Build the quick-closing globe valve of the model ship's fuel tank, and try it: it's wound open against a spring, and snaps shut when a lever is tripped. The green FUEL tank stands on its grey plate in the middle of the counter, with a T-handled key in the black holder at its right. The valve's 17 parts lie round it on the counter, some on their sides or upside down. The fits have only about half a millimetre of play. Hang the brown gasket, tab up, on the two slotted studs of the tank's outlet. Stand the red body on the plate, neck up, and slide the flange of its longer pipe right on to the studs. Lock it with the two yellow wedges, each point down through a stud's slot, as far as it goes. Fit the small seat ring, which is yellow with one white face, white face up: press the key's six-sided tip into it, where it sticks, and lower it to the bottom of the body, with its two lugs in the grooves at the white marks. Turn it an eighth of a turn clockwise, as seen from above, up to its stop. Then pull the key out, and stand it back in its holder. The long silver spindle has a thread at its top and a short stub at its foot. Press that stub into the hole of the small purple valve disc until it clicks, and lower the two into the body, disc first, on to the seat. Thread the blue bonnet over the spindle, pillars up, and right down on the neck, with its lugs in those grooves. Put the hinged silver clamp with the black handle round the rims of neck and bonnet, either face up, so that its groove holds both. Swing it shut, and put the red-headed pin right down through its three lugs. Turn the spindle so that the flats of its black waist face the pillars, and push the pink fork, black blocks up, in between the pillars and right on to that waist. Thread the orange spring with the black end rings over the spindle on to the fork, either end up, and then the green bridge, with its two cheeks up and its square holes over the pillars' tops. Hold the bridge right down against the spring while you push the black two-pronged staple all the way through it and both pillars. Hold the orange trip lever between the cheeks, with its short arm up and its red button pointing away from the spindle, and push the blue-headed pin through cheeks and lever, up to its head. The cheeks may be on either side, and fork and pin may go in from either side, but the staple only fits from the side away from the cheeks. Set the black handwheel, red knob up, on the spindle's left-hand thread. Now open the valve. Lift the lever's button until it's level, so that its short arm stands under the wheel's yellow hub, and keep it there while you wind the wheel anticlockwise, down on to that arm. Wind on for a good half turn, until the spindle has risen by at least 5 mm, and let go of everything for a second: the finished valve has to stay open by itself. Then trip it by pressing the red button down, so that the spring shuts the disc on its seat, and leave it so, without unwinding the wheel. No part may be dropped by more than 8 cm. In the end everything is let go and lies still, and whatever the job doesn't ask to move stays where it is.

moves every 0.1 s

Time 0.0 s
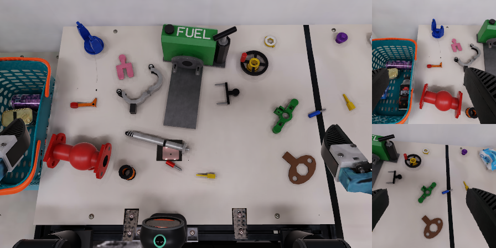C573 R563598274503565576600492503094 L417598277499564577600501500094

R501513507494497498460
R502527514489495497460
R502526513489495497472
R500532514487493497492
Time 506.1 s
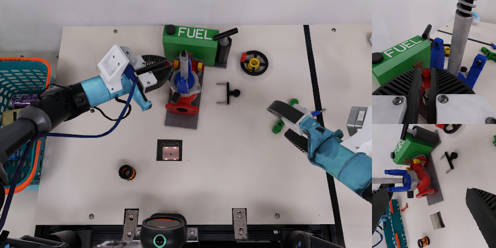C573 R542630288457559568556577470094 L484643328582528549552500414011

L500507501
L500508501
L500507501
L500506501
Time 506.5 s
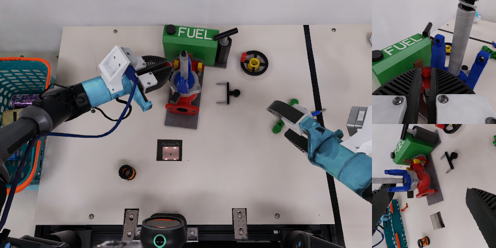C573 R542630288457559568556577470094 L483644328582529549552500414011

L500504500
L500504500
L500504500
L500504500
L500503500
L500502500
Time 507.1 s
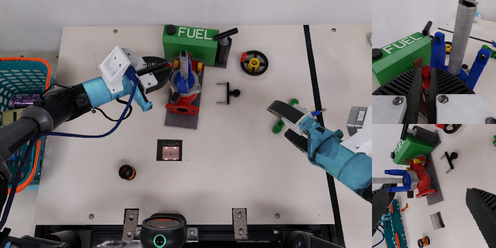C573 R542630288457559568556577470094 L483645328582529549552499414011

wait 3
L500501500
L500502500
L500503500
L500504500
L500506500
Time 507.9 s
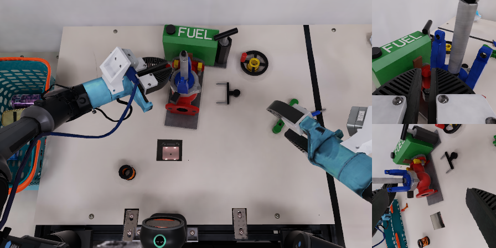C573 R542630288457559568556577470094 L483645328582529549552499414011

L500506500
L501507500
L501508500
L501507500
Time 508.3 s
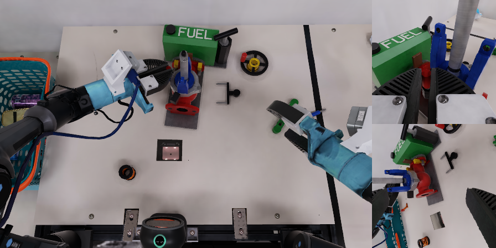C573 R542630288457559568556577470094 L484648328582530549552499414011

L501507500
L501507500500500500490
L501506500
L501506500
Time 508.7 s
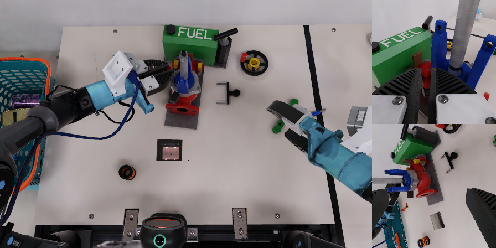C573 R542630288457559568556577470094 L484649328582529550552500415011

L500506499
L500506499
L500505499
L500505499
L500505499
L500505499
L500505499
L500504499
L500504499
L500504499
L500504499
L500504499
L500504499
L500503499
L500503499
L500503499
L500503499
L500503499
L500503499
L500503500
L500502500
L500502500
L500502500
L500502500
L500502500
L500502500
hold
L500502500499500501514
L500502500499500501509
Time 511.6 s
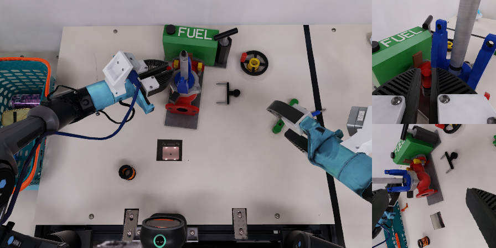C573 R542630288457559568556577470094 L484650328582529550552499415016

L500502500500500501506
L501495500
L501495500
L501495500
L501495500
L501496500
L501496500
L500496500
L500496500
L500497500
L500497500
L500497500
L500497500
L500497500
L500497500
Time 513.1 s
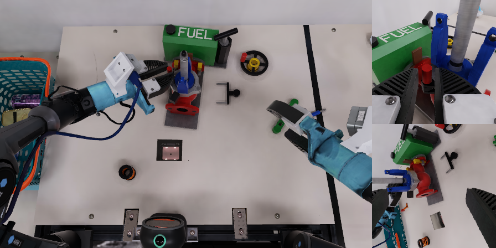C573 R542630288457559568556577470094 L484651328581530549552499415020

L500497500
L500498500
L500498500
L500498501
L500498500
L500498500
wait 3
L495497498
L491495496
L488495495
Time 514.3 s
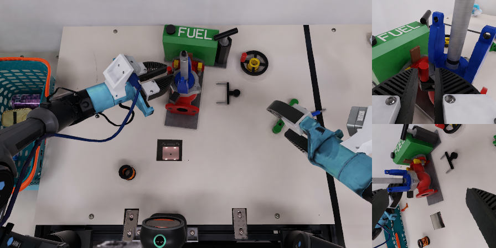C573 R542630288457559568556577470094 L483651327581531549552499414020

L491494496
L492493497
L493491498
L492490497
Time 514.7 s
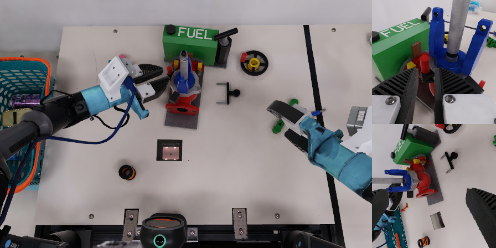C573 R542630288457559568556577470094 L480651325581532549552500414020

L492490497501499498500
L492490497
L495490499
L496492500
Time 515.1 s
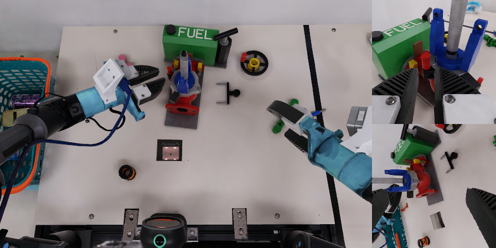C573 R542630288457559568556577470094 L478650324580532550552501415020

L498493501501500497500
L499493501501500497500
L500492501
L500493502
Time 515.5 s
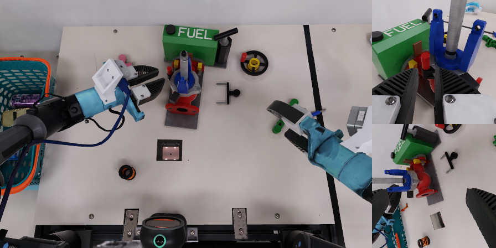C573 R542630288457559568556577470094 L478649324581532550552500415020

L499494502
L499495502
L499496502
L500497501
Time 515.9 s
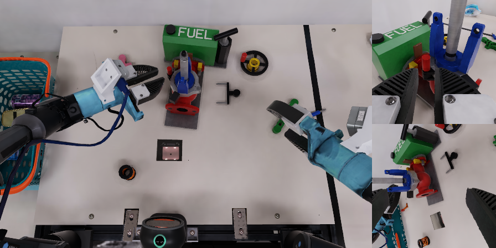C573 R542630288457559568556577470094 L478648324581530550552500415020

L500498501
L500498501
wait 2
L491495508501496502540
L482492514503492504540
L475489525503486506540
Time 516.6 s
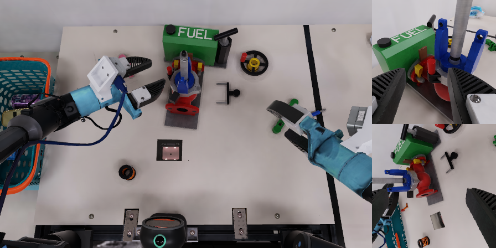C573 R542630288457559568556577470094 L475646326579530554555503417058

L471489533503482507521
L477493527502486506509
L476492528502485506500
L475491529501484506500
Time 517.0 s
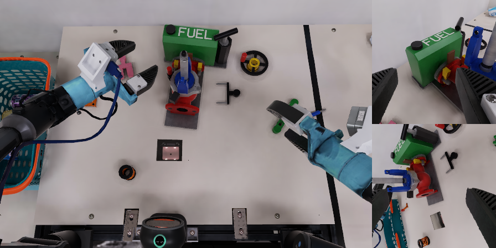C573 R542630288457559568556577470094 L468642335567532567568508427072

L479493524501486505500
L476490524500485505500
L475488525500483506500
L481492519500487505500
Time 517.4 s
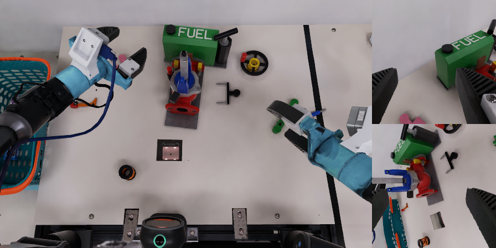C573 R542630288457559568556577470094 L460638343553534578579512440072

L478490517498485504500
L475489517497484504500
L471489517494481503500
L470490517492479502500
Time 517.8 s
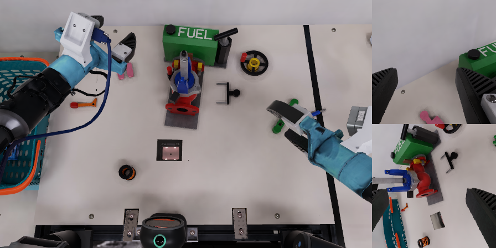C573 R542630288457559568556577470094 L452633349538537585588514455072

L468491516492478500500
L465492516493477501500
L469499512490479501500
L473505509487480500500
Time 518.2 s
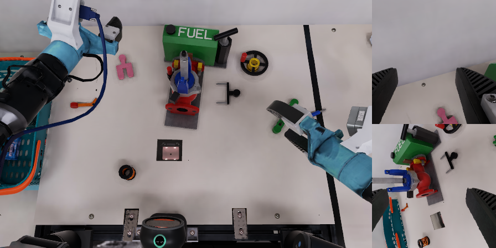C573 R542630288457559568556577470094 L442630354517543589597511477072

L481515505483482498500
L487525501480486498500
L492533498478486497500
L493535498479487498500
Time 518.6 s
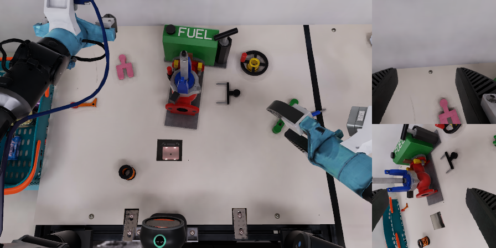C573 R542630288457559568556577470094 L437634355504558581600503493072

L495537497479487499500
L497538496479487499500
L503540492478488498500
L507541489477489497500
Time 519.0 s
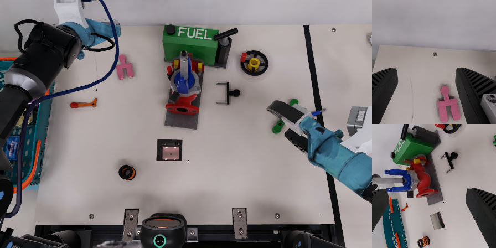C573 R542630288457559568556577470094 L436644355495574567600501507072

L511541484476490497500
L514541481476491497500
L516538478477493497500
L516533478479495497500
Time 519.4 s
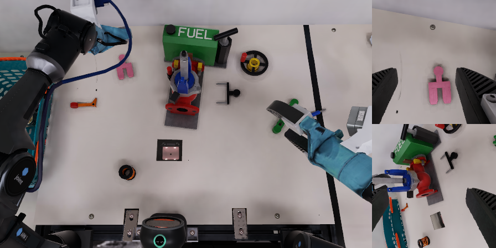C573 R542630288457559568556577470094 L441655350494587548599498516072

L514528480482496498500
L508519485487498500500
L507515486489499500500
L507513487490499500500
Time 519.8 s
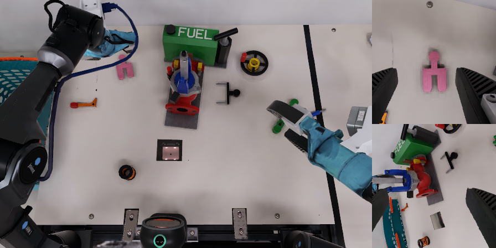C573 R542630288457559568556577470094 L444659347495593537598498520072

L508513487491500500500
L507513487491500501500
L506513488491500501500
L505512488492500501500
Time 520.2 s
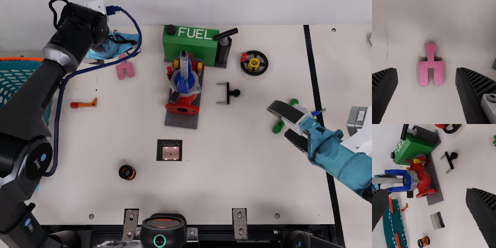C573 R542630288457559568556577470094 L446661345496595532598497521072

L506512488492500501500
L506511489492500501500
L504509491494501501500
L502508492495501501500
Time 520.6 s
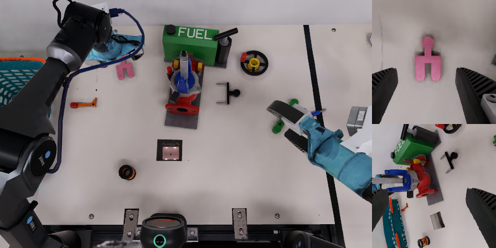C573 R542630288457559568556577470094 L448663343497596527598497521072

L500506493496501502500
L499506493496501502500
L499506494497500502500
L499506494497500502500
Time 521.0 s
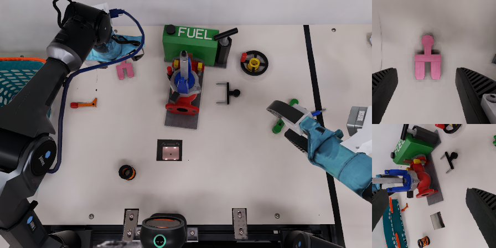C573 R542630288457559568556577470094 L448663343497596526598497522072

L500506495497501502500
L500505496498501502500
L499503498
hold
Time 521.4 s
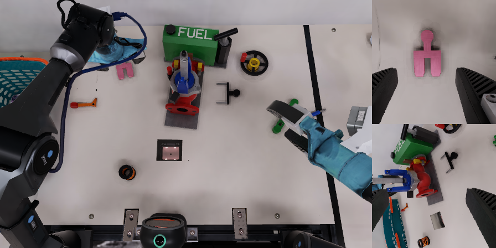C573 R542630288457559568556577470094 L449665341496597524598499521072

hold
hold
hold
hold
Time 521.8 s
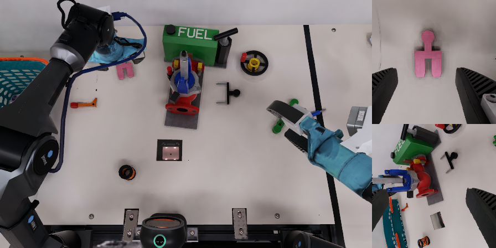C573 R542630288457559568556577470094 L448665341496597524598499521072

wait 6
L500509504
L499518507
L498522508
L497523508
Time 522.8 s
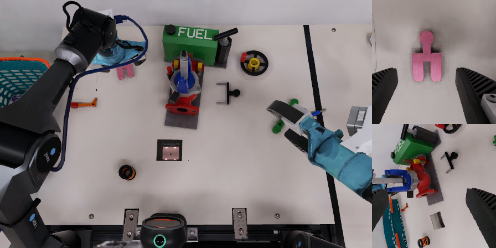C573 R542630288457559568556577470094 L448669342496597524598499520072

L497520507
L497516507
L497514506
L497512506
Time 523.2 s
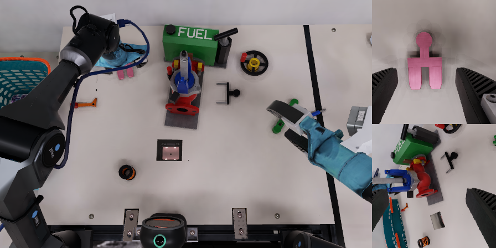C573 R542630288457559568556577470094 L449674343496597524598499520072

L497511505
L497511505
L497512505
L496510505
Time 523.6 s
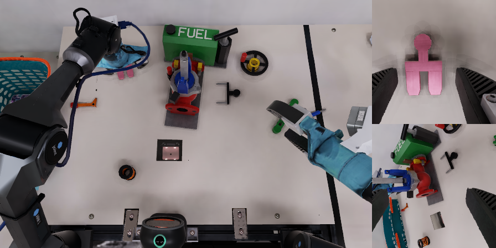C573 R542630288457559568556577470094 L449676344496597524598499520072

L496507504
L497504503
L497503502
L497503502
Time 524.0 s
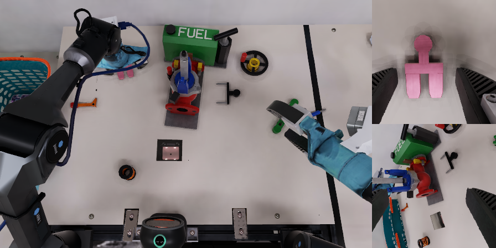C573 R542630288457559568556577470094 L448677344496597524598499520072

L498502502
L498501501
L500501501
hold
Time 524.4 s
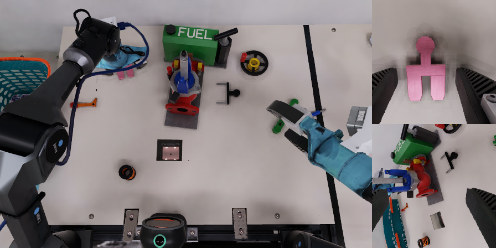C573 R542630288457559568556577470094 L448678345496597524598499521072

hold
L500499501500500499460
L500498501500500499460
L500498501500499500460
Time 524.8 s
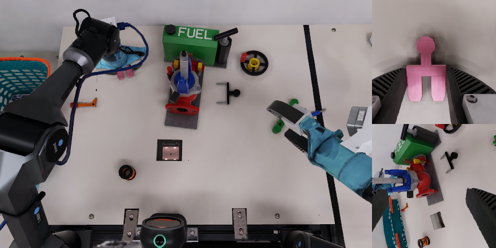C573 R542630288457559568556577470094 L447678345495597524598499521047

L502498500500500499460
L502499500500500499460
L501499500500500500460
hold
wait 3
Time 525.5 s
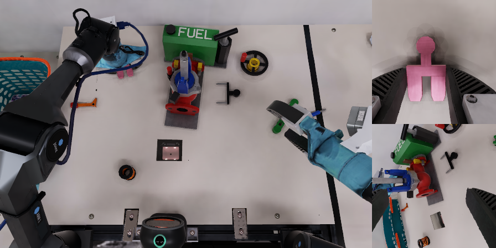C573 R542630288457559568556577470094 L447678345496597524598499521047

R500500500500500500460 L500490499
R500500500500500500460 L500481499
R500500500500500500460 L502470492502503502490
R500500500500500500478 L505461486505507503490
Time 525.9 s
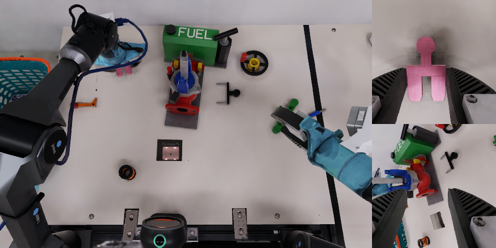C573 R542630288457559568556577470045 L447673345495597525598499521047

R500500500500500500490 L506468487504507503490
L507471481506511505490
L507473475507513506490
L507475475507513506490
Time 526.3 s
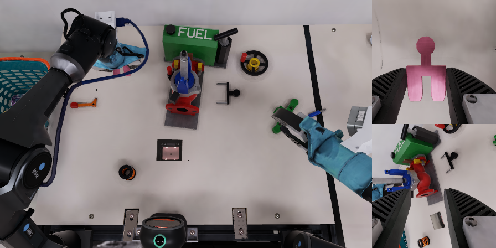C573 R542630288457559568556577470039 L449663338495595531599502510047

L509473475510515506490
L508472473511517506490
L507477476510515506490
L506479474510516505490
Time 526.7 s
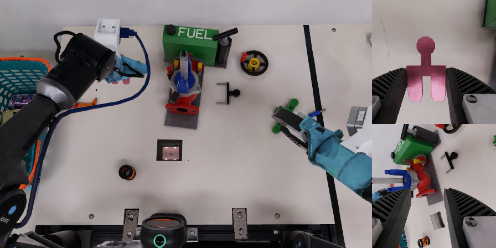C573 R542630288457559568556577470039 L451655329495592540600507495047

L506481470511517505490
L505485475509515505490
L506486473510516505490
L506487468511518505490
